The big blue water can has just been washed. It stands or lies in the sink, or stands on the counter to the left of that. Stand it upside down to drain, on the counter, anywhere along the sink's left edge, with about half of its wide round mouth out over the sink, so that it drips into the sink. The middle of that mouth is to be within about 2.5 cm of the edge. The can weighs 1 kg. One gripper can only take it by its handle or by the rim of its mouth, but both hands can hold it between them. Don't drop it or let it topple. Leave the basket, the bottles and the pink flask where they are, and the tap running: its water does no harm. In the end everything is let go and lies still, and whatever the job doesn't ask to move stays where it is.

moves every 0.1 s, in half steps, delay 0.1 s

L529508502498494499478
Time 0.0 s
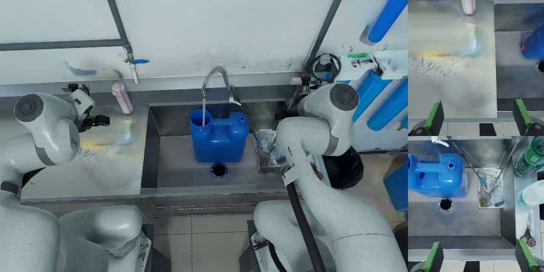C558 R575689385497588547600500505087e568646236 L395687380498588548600499506087e420645232

L558518504498488496478
L585526504496482495479
L576522505498484496500
L579522505499484494500
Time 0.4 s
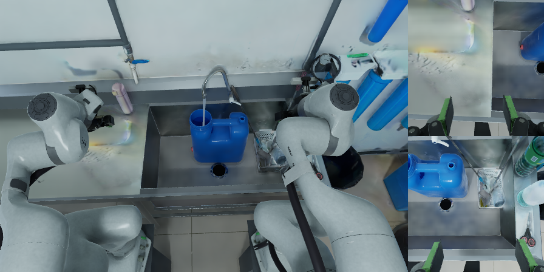C558 R575689385497588547600500505087e568646236 L402690380495589546599499512065e422645232

L586522505500482493500
L596524505500480490500
L581520506500486493500
L582520507500486493500
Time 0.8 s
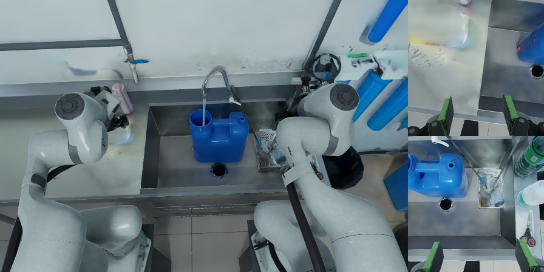C558 R575689385497588547600500505087e568646236 L414694380492590544597498522065e424645232

L586522510499484492500
L598528509497480490500
L581522509499486492500
L583522510499486492500
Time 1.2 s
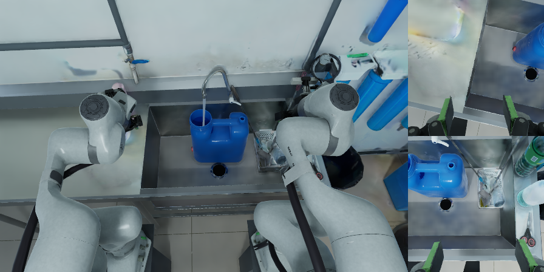C558 R575689385497588547600500505087e568646236 L424697381490590542595497530065e426644233

L590518511497484490500
L600520511497480490500
L587514511497484490500
L589516512497486490500
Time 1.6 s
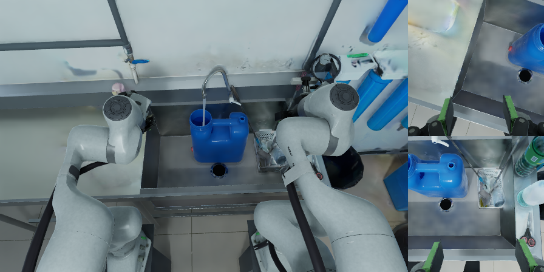C558 R575689385497588547600500505087e568646236 L436701381487591540592496540065e428642236

L592518512496484489500
L600522511496482489500
L586518510497484490500
L586518513497484490500
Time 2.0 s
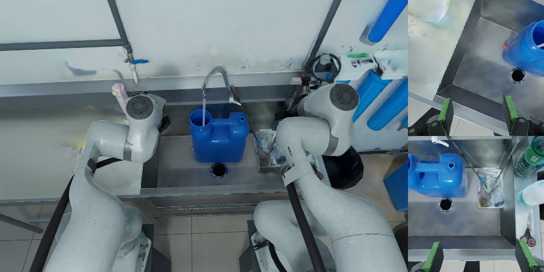C558 R575689385497588547600500505087e568646236 L448705382486592538588494547065e430639240

L586518513497482490500
L593520513496480489500
L578516514496482492500
L579518515496482492500
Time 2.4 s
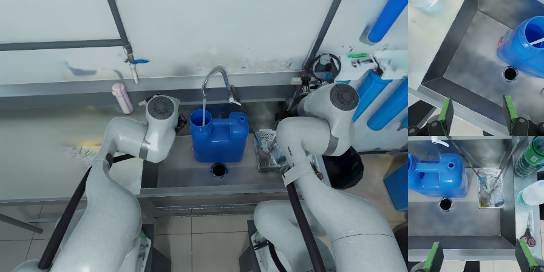C558 R575689385497588547600500505087e568646236 L459708382486592536584492553065e432636244

L583520516494480491500
L593524516496478489500
L579518515494482491500
L578524519496482489500
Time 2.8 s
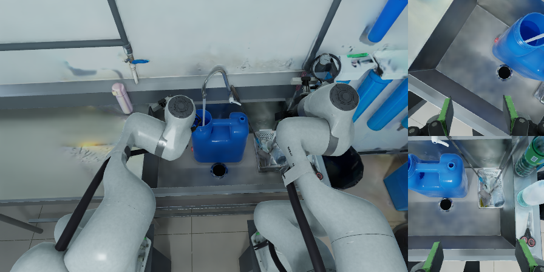C558 R575689385497588547600500505087e568646236 L471712383484593533578491562065e438633251

L580528523496478489500
L589534525494476488500
L576528523496480489500
L575532527496480489500
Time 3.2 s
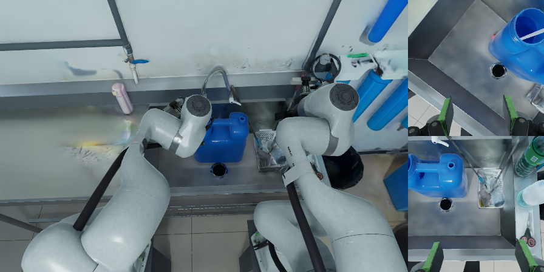C558 R575689385497588547600500505087e568646236 L480717385483594531572490569065e442631258

L574536531497476488500
L581544536497472488500
L567534531496478489500
L562536537497478488500
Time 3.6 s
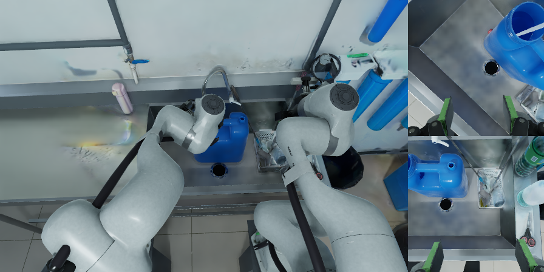C558 R575689385497588547600500505087e568646236 L490723388483595528563488577065e447630267

L560540543497476488500
L564548548498472489500
L551538539499478492500e538506566
L547540544499478492500
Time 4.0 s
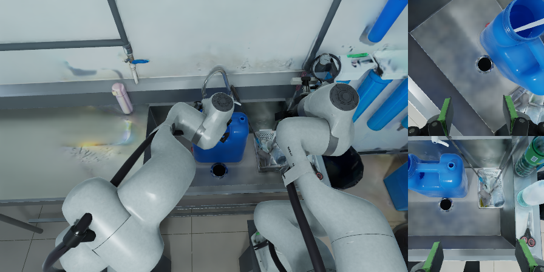C558 R575689385497588547600500505087e568646236 L498731393485596525553487584065e453630278

L545542550500476490500
L550552553501472488500
L540542546502476491500
L534546551503474492500
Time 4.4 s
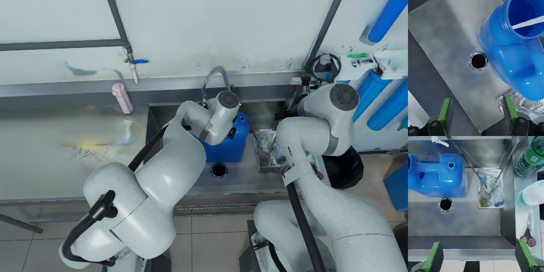C558 R575689385497588547600500505087e568646236 L505740399487597521541486590065e460633288

L534552558505472494500
L535564567506470495500
L527556561506476499500
L526560565507476500500
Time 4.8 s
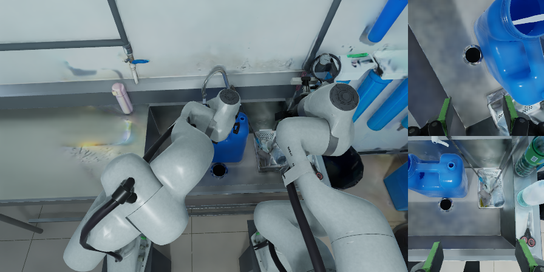C558 R575689385497588547600500505087e568646236 L510748405490598519529485595065e466637295

L530562566507474498500
L535566569507472498500
L528556562507476498500e567580531
L526552558506478499500
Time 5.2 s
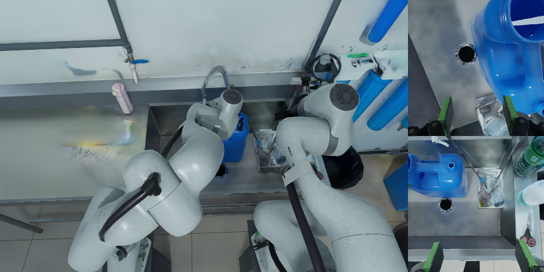C558 R575689385497588547600500505087e568646236 L513756412490598518517484597065e474645300

L524546551506480499500
L525540544504482498500
L523536540503484500500
L519530535501486498500
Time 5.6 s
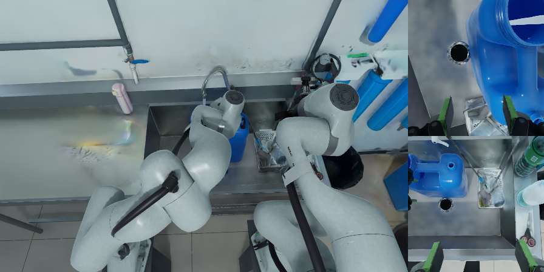C558 R575689385497588547600500505087e568646236 L515762417490598519509482598065e479652303

L515524529501488498500
L513520525501490498500
L513518522500490500500
L514518521500492500500
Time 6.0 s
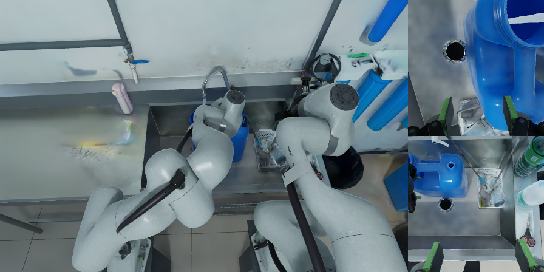C558 R575689385497588547600500505087e568646236 L517765420490598519505481598065e481655306

L514518521500492500500
L513516520501492498500
L509512514500494500500
L506510512
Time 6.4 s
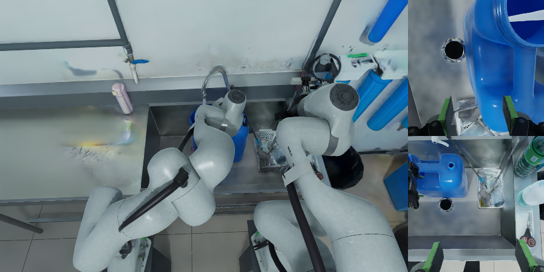C558 R575689385497588547600500505087e568646236 L518767422490598519502482598065e482657308

L507506510
L506504509
L506504509
L504504508
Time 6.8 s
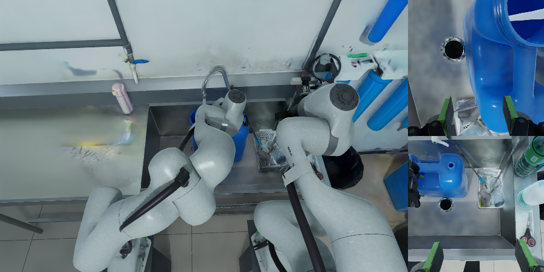C558 R575689385497588547600500505087e568646236 L519767422490598518501482598065e482658308

L501504508
L500500507
L498498503
L497496500
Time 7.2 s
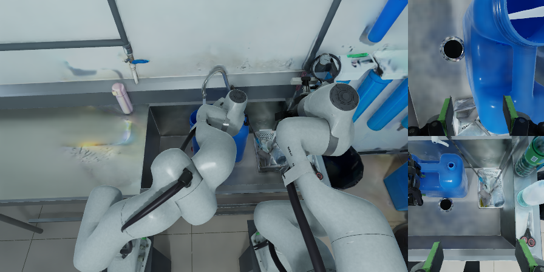C558 R575689385497588547600500505087e568646236 L519768423490598518500482598065e483660309

L498496499
L500496497
L501498496
L501498496
L499498494
L501498496
L501498496
L496508522
L494516548
L490526576
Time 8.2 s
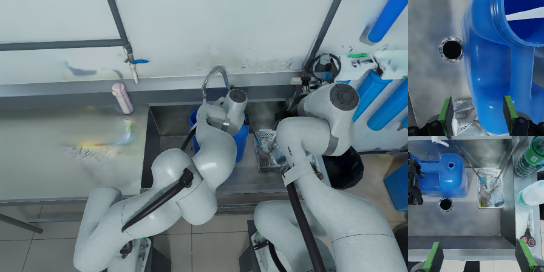C558 R575689385497588547600500505087e568646236 L519768424489598518500481598065e483661310

L489536594
L491544604
L493546605
L498556592500506500500
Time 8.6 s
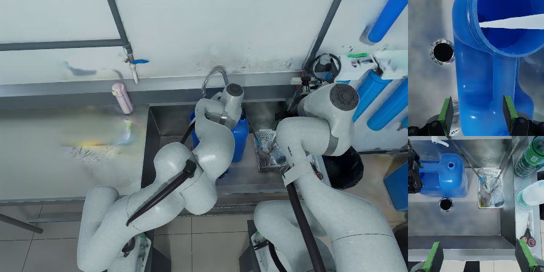C558 R575689385497588547600500505087e568646236 L516771435489598518498481598065e484666318

L501562578500506500500e502578567
L502572557500506500500
L500576543502506501500
L501566531502506501500
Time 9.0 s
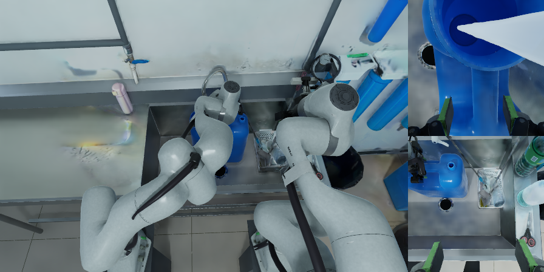C558 R575689385497588547600500505087e568646236 L515779444489598518499482598065e484675326

L501552526503506500500
L502530527502506497460
L502518524502504497460
L502508524502504497460
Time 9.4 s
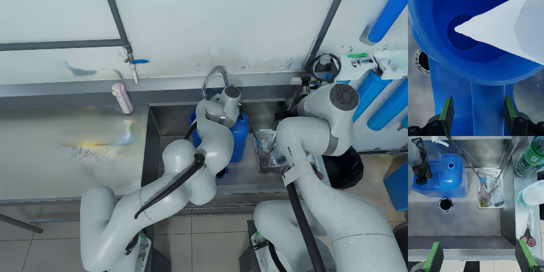C558 R575689385497588547600500505087e568646236 L515787446488597519500481598047e485681328

L501510516501504496460
L500514510500504497467
L500516510500504497470
L500516510500504497470
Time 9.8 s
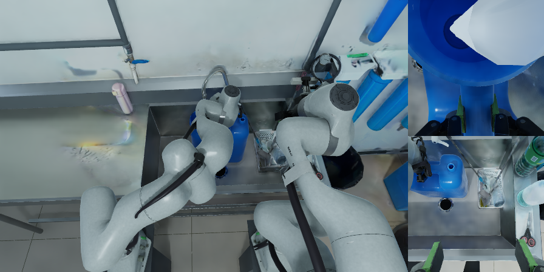C558 R575689385497588547600500505087e568646236 L515786447488597519500481598031e484681329

L500516510500504497470
L500498493
L503480477
L500466454497504498490
L496450432494504498490
L486442409490506497490
L476434396484506498490
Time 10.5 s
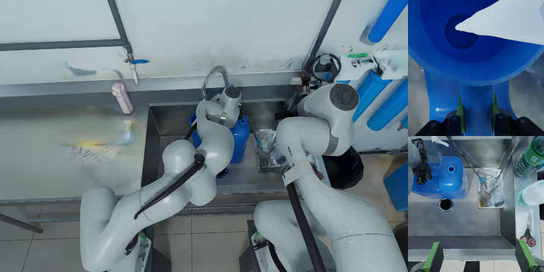C558 R575689385497588547600500505087e568646236 L515786443488598518501482598031e485679326

L471430415485506496490
L468426420485506496490
L466426429486506495490e482414448
L466430432488506496490e481422453
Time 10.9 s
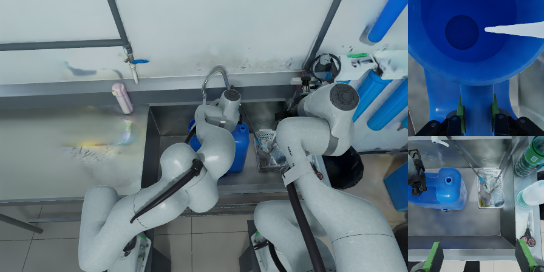C558 R575689385497588547600500505087e568646236 L513783429488599510504491600031e485671319

L474438448491504496490
L481446453492504497490
L486450459494504495490
L486450462494504495490
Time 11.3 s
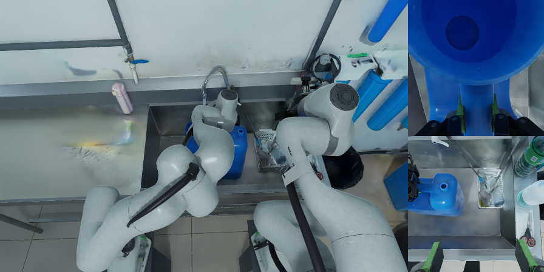C558 R575689385497588547600500505087e568646236 L510780423488599506505495600031e485666315

L485450466494504495490
L487450468494504495490
L487452470494504495490
L489452472495504496490
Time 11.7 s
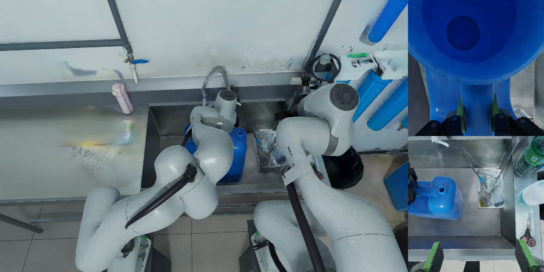C558 R575689385497588547600500505087e568646236 L509778419488599503505497600031e484664313

L489452472495504496490
L489454474495504496490
L490456480495504496490
L492458484497504498490
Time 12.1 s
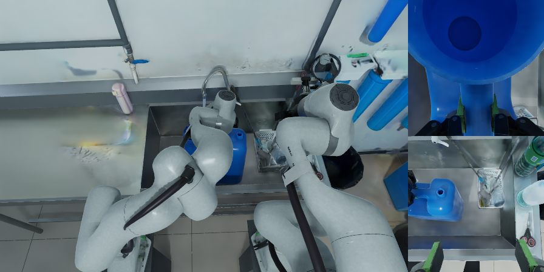C558 R575689385497588547600500505087e568646236 L508777417488599502505499600030e484662312

L491458488
L493458490
L493458490
L494458491
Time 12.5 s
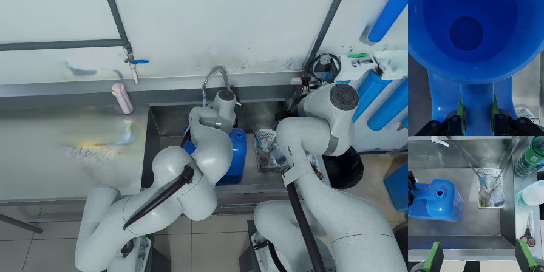C558 R575689385497588547600500505087e568646236 L508777416488599501505499600030e483661311

L494462491
L496472492
L496484495
L498494499
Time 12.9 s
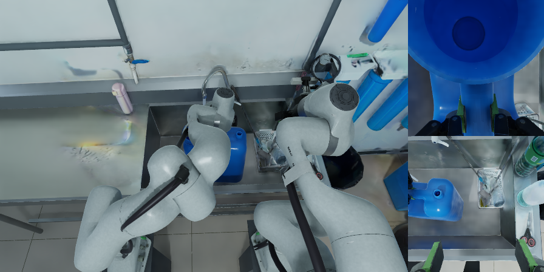C558 R575689385497588547600500505087e568646236 L507772415490599501507500600030e482658310

hold
L502506504
L504508505
L504506505
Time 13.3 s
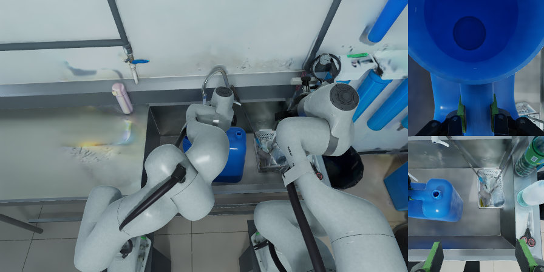C558 R575689385497588547600500505087e568646236 L507771414490599500507501600030e481656310

L502506507
L501506508
L501504508
L501504508
L503502510
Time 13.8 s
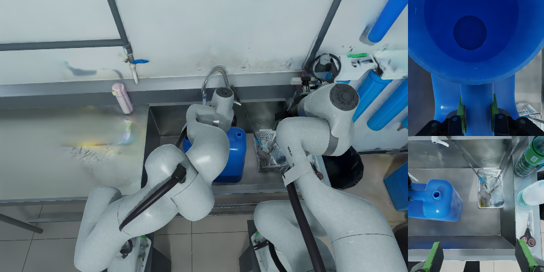C558 R575689385497588547600500505087e568646236 L507772414490599500507501600030e481656310

L503502510
L504500508
L502500507
L502500504
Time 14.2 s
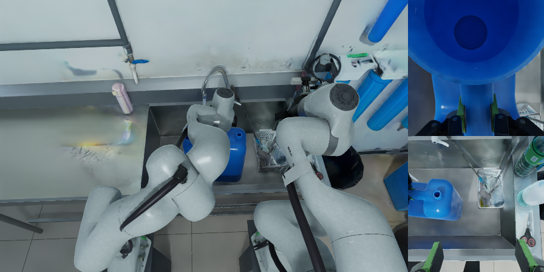C558 R575689385497588547600500505087e568646236 L507772415489599501508500600030e481657310

hold
hold
hold
hold
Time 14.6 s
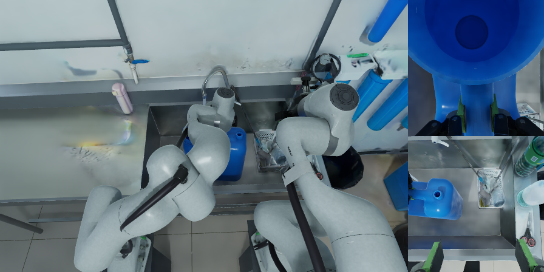C558 R575689385497588547600500505087e568646236 L507772415489599501508500600030e481657310

hold
hold
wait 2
L494498495498516499490
L486498492500534500490
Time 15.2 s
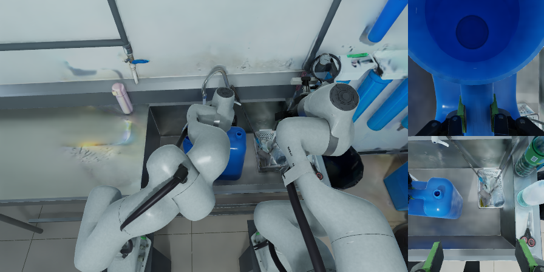C558 R575689385497588547600500505087e568646236 L507772415489599501507500600030e481657310

L478498489500548500490
L471496485500556500490
L467494477498558499490
L466490472498558499490
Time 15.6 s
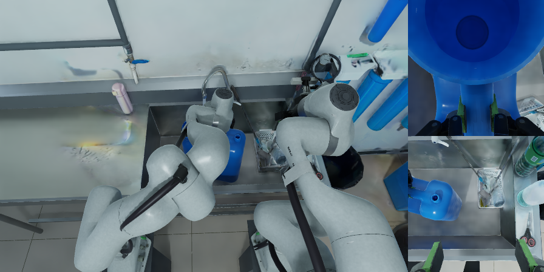C558 R575689385497588547600500505087e568646236 L505773417489599504528499596030e481657310

L468486466497560498490
L469484464497560498490
L471484463498560496490e462444481
L472486461498560496490e462446481
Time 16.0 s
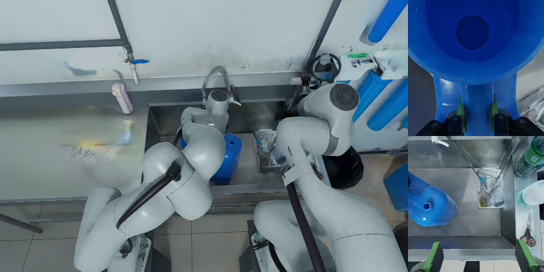C558 R575689385497588547600500505087e568646236 L501773417490599507553499585030e478653310

L472488461498560496490
L472488461497560498490
L471488463498560499490
L472488464500560497490
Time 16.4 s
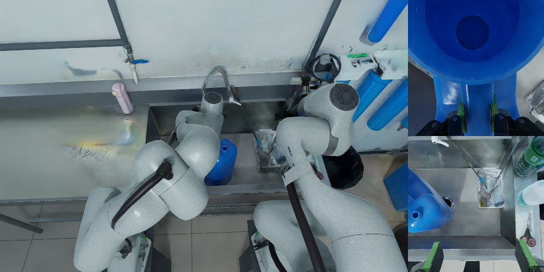C558 R575689385497588547600500505087e568646236 L497772415492599509575500566030e475649309

L474488465498562496490
L475488463498562496490
L477488465498562496490
L477488467498562496490
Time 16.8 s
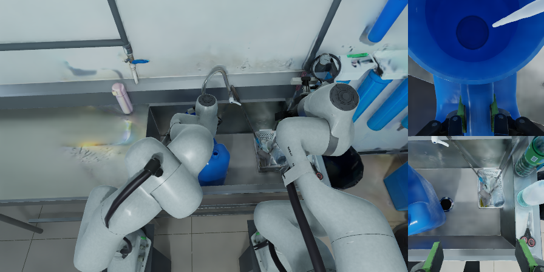C558 R575689385497588547600500505087e568646236 L492771413494599511592501539030e470644309

L477488470498562493490
L477488470498562493490
L479486471498560493490e441454505
L480486470498560493490e442456504
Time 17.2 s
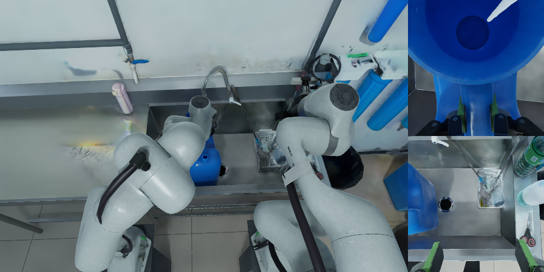C558 R575689385497588547600500505087e568646236 L488771411497599511599501515030e466640311

L483486469499562494490
L483486469499562494490
L483486469499562494490
L483486472500562493490
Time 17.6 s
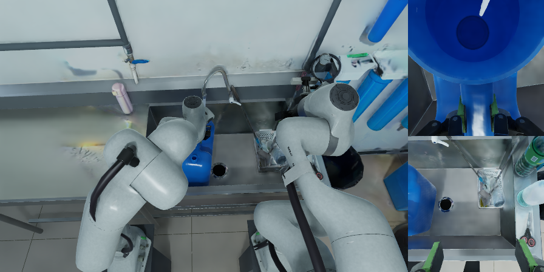C558 R575689385497588547600500505087e568646236 L484770410500599510599501487030e461636312

L483486472500562493490
L486484472500562493490
L486474472500562493490
L488464473500562493490
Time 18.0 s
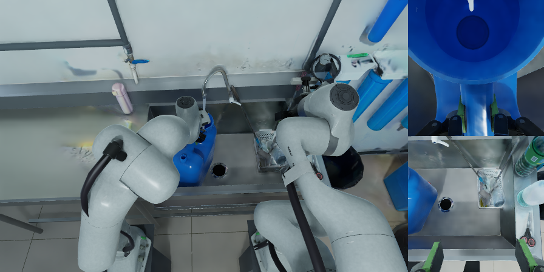C558 R575689385497588547600500505087e568646236 L479770408503600509590501456030e455633314

L487440475499562492490
L487418475500562490490
L485384476498562489490
L485360473497562488490e315434472
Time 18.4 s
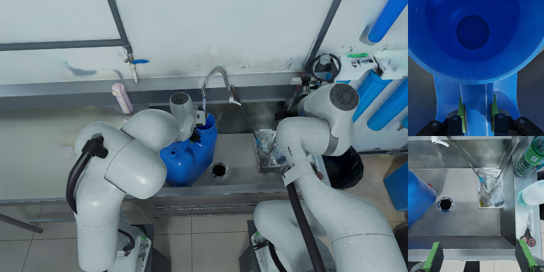C558 R575689385497588547600500505087e568646236 L474762409504600508574503433030e443627313

L489340472495560486490
L496332469494558485490
L499326472497556485490e271480481
L499324479498554486490e290498486
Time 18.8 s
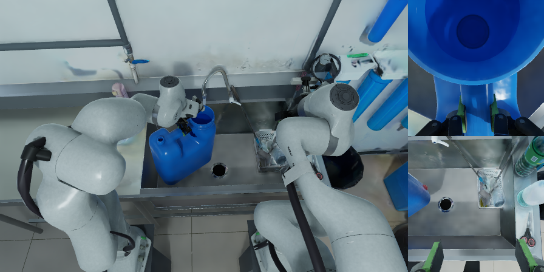C558 R575689385497588547600500505087e568646236 L468741408505600504554501416030e420621311

L502324484498554486490
L508326483497554488490
L508324486500556490490
L507322490502558494490
